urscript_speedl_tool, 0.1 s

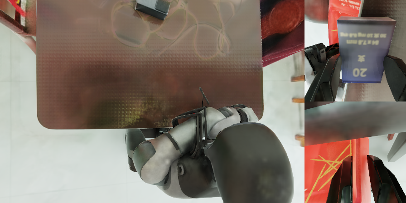R 431 803 -75, -18 69 70, 96 27 -1, 16. L 384 696 -52, -1 100 -2, -19 1 98, 50. Camera 728, 20 98 5, 98 -20 0

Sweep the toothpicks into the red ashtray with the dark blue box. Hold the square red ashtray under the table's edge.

speedl(in_tool([0.000, 0.000, 0.000, 0.00, 0.00, 0.00]), a=5) # right
rq_move(252) # right
speedl(in_tool([0.046, 0.068, -0.018, 0.01, 0.02, -0.37]), a=5) # left
rq_move(133) # left
